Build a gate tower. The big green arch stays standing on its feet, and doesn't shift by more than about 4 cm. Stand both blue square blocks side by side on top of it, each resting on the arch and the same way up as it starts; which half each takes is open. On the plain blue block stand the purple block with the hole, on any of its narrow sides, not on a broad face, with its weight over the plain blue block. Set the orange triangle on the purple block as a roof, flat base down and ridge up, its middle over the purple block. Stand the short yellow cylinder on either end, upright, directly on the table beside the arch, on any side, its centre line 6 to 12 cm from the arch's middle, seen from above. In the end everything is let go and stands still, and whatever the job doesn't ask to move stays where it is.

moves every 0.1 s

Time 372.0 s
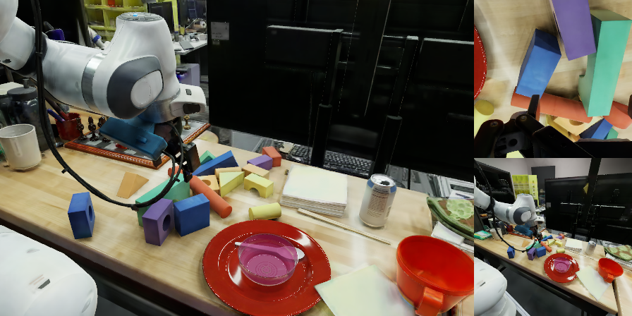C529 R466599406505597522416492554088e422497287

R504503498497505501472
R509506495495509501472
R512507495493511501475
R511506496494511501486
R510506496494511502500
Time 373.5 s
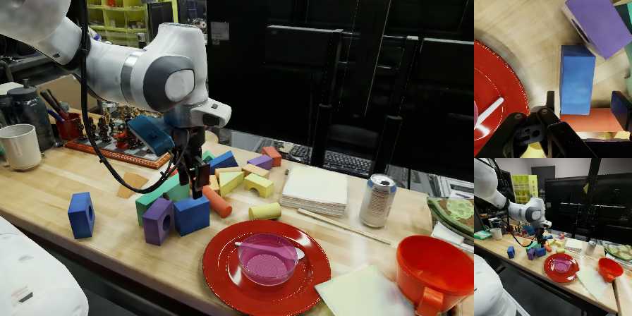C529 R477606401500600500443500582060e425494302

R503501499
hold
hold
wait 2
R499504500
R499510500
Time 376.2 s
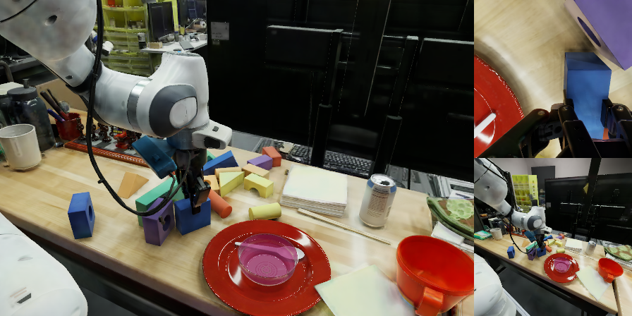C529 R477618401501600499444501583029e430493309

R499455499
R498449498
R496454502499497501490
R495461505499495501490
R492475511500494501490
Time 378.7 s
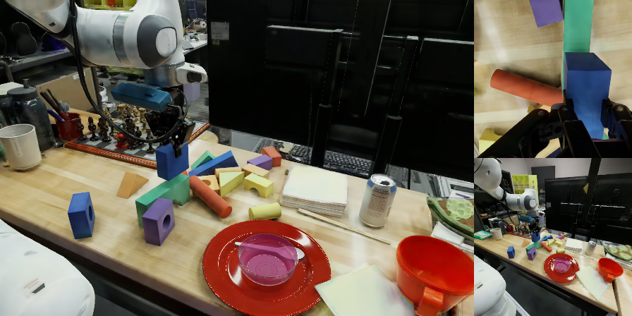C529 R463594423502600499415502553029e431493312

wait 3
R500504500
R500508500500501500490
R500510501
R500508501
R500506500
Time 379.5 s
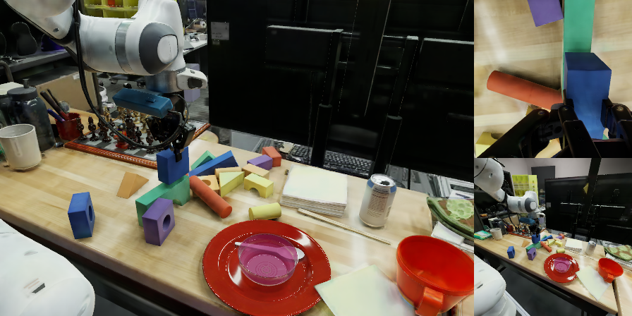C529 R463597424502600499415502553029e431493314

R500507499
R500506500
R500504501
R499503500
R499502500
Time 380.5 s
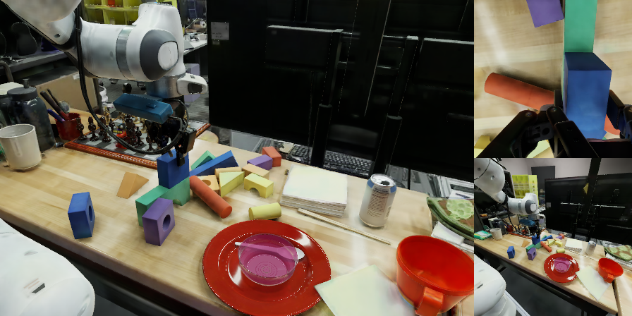C529 R463600423502600499415502553051e432493314

R500500500500500500513
hold
hold
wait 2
R500486500
R500472500
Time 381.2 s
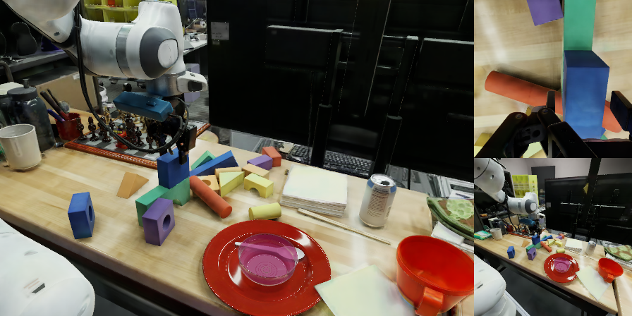C529 R463599424502600499415502553060e432493314

R498464488500499500500
R496469477500497500500
R494488469500496501500
R493501468500497501500
R494508470500497501500
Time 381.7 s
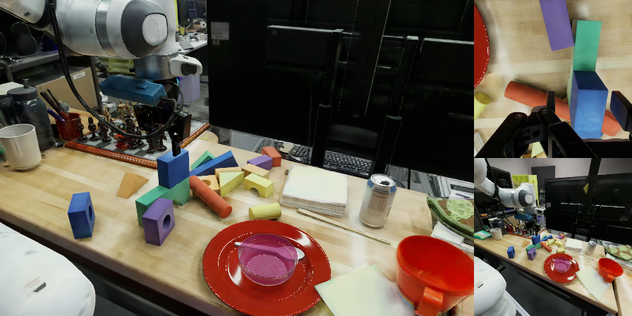C529 R461587413502600499413502549060e426494301

R494504473501496500500
R494503476501496501500
R495504477500497501500
R496506480500497501500
R496506482500496501500
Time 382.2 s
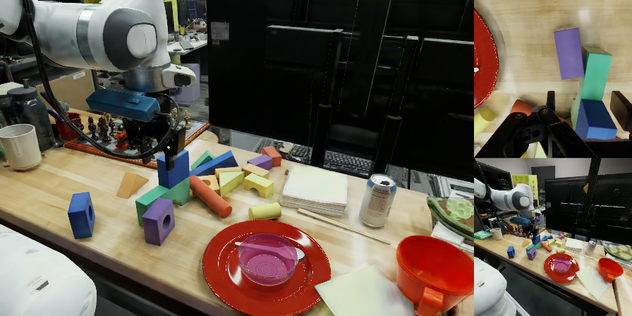C529 R459590400502600499410502543060e421497289

R496508484500496501500
R497508487500496501500
R497509489501496500500
R497510490501497500500
R498512491501497500500
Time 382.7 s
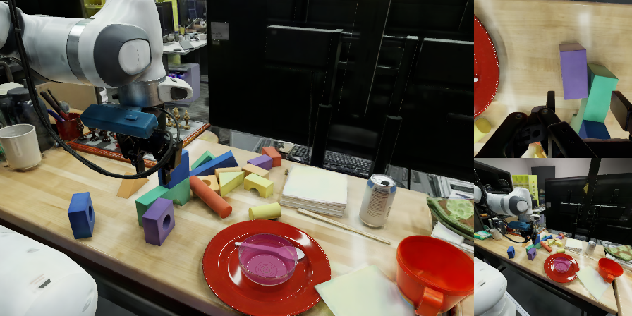C529 R458595394502600499407502537060e420499283

R498512493500496501500
R499512494500496501500
R498513494500497501500
R499513496501497500500
R499511498501497500500
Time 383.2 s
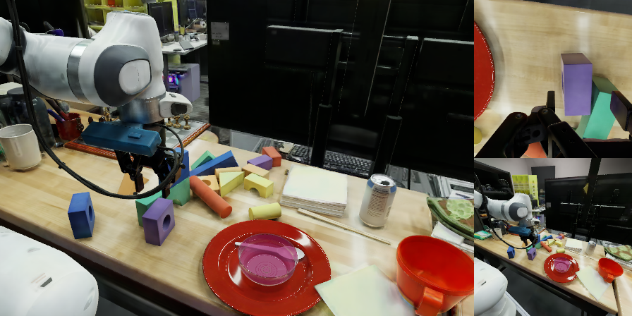C529 R458601391501600499405501531060e420499283

R499508499
R499504499
R499505500500498501500
R499506500
R500508500500498500500
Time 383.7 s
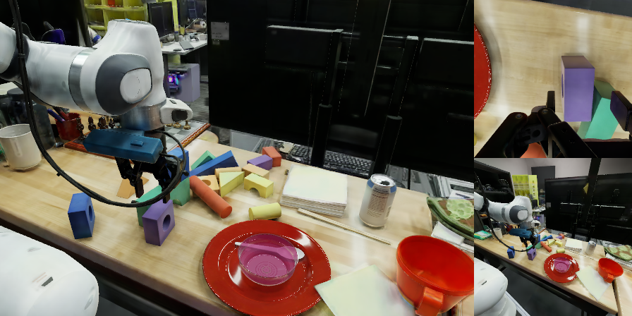C529 R458604391501600499404501529060e421499283

R500508500
R499505500
R499502500
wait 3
R499505500
R499510500
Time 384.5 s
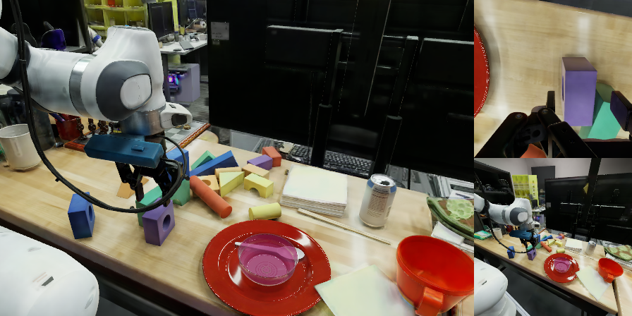C529 R458607391501600500404501527060e422498284

R499514501
R499514501
R499513501
R499513500
R499512501
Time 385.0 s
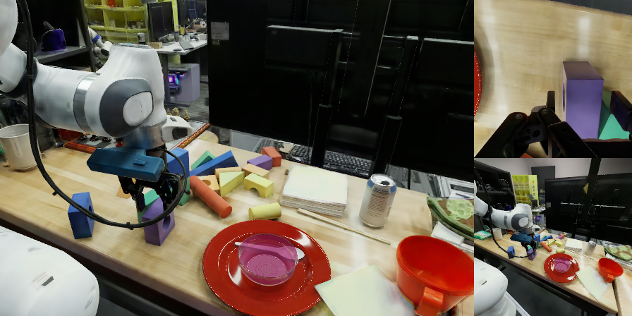C529 R457613391501600499404502527060e423497288

R499510501
R499508501
R500508500
R500508500
R499508500
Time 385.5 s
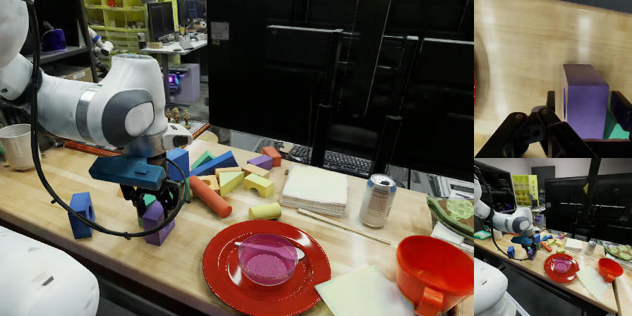C529 R457618391501600500404501527060e424496291

R499506501
R499504501500500501460
R500502500500500501460
R500501500500499501460
R500500500500499500460
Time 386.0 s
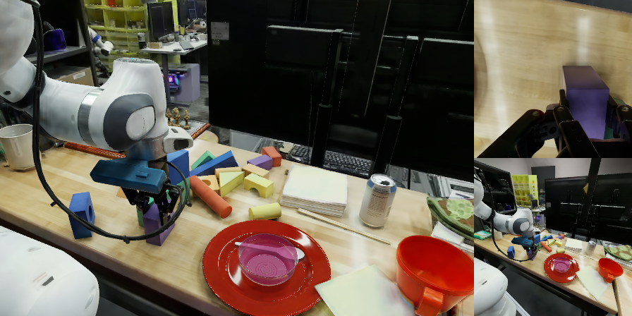C529 R457619391501600499404501527036e425496292

R500500501500500500464
R500500501500500500465
R500501500500500500465
R500501500500500500465
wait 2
R502485498
R505471497
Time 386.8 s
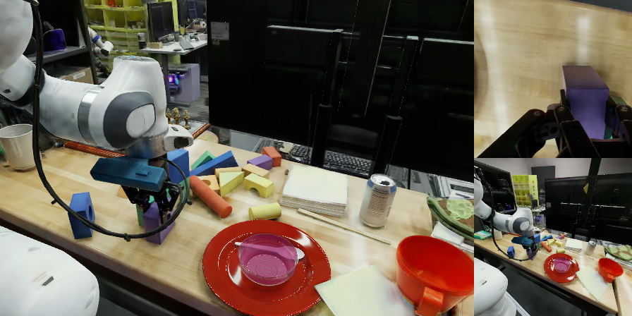C529 R457618391501600500404501527035e425496292

R508451494
R510445492
R510443495499502500490
R510444498499503500490
R508447509499504500490
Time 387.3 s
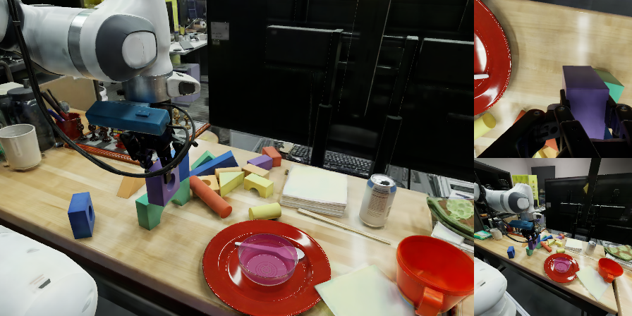C529 R462591390501600500404501529035e419501279

R506449517499504500490
R503466522499504501490
R501480522499504501490
R500491520499504500490
R498492518500504500490
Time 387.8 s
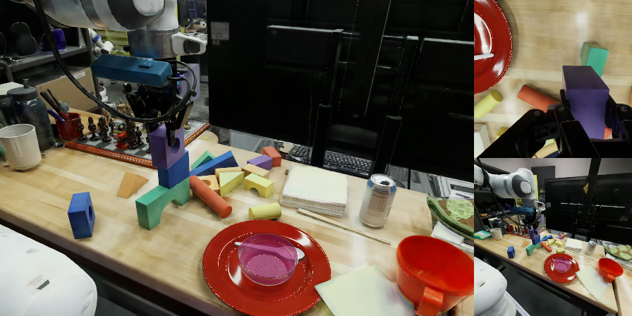C529 R463575400500600500407500536035e422497287

R498495516500504500490
R499497514500504500490
R499498515500504500490
R498498515500504500490
R499500514500504500490
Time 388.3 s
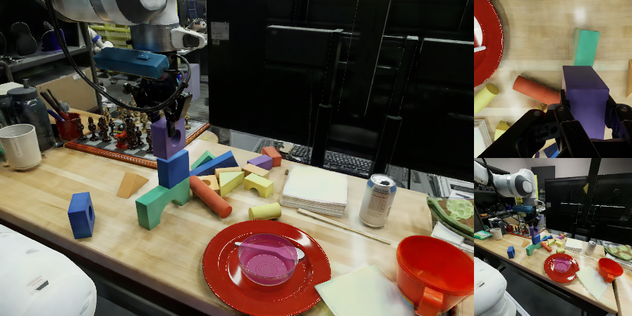C529 R462574409500600500410500543035e424495294

R498500514499504500490
R498501514499504500490
R498500514500504500490
R499501512500504500490
R499501510
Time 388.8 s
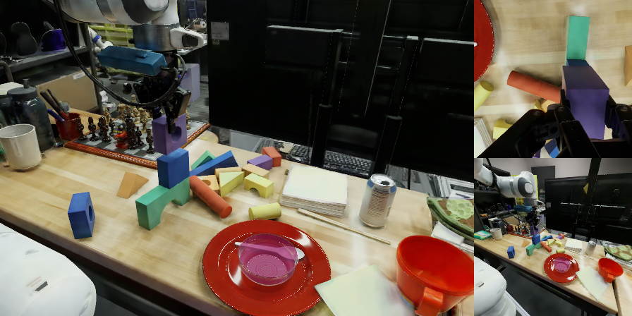C529 R461574416500600499413501549035e426494301

R499501509500502500490
R499500505
R499499504500502500490
R499500505
R499501507500502500490
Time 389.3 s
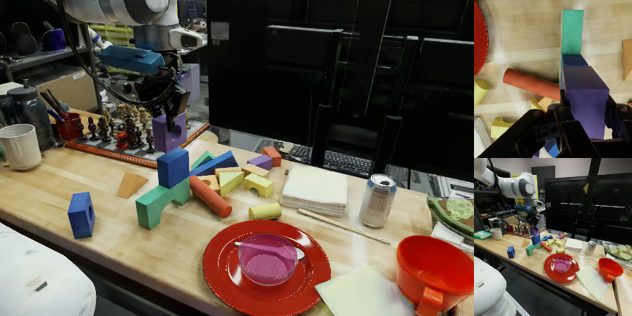C529 R461575419500600499414500552035e427494303

R500502507
R500500504
hold
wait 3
R500504499
R500508499499501500490
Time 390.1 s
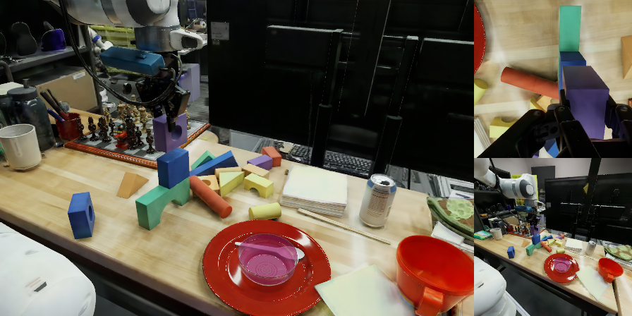C529 R460576420500600499415500552035e428493305

R500509499
R500508501
R501507500
R500508500
R500506501
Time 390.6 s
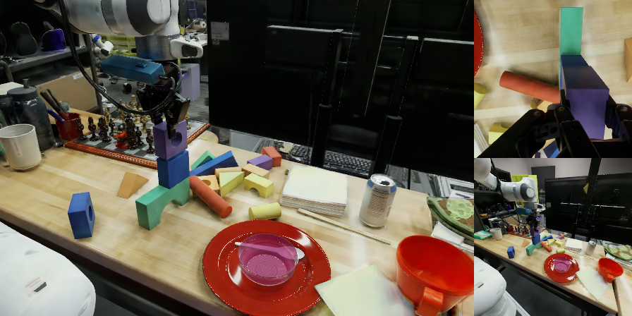C529 R460580420500600498415501553035e428493306

R500504501
R501503501
R501503500
R501503501
R500502501500500500525
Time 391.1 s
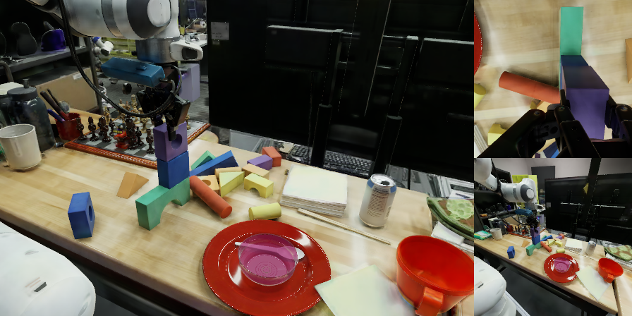C529 R460581420500600498415501553035e428493306

R500501501500500500525
R500500501500500500525
R500500501501500500518
R500501500500500500508
R500501499
